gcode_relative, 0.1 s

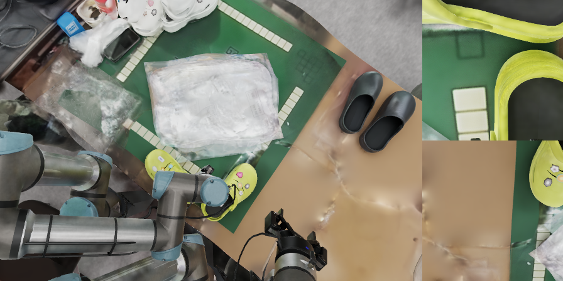R 373 -283 426, 48 -1 -88, 0 100 -1, 88. L 306 1 111, -4 26 -96, -100 5 6, 40. Camera 325 -60 1138, 13 9 -99, 58 -81 0

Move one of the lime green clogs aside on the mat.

T2 G91 G1 X-0.3 Y1.8 Z-6.0 A0.0 B0.0 C0.0 S40.2
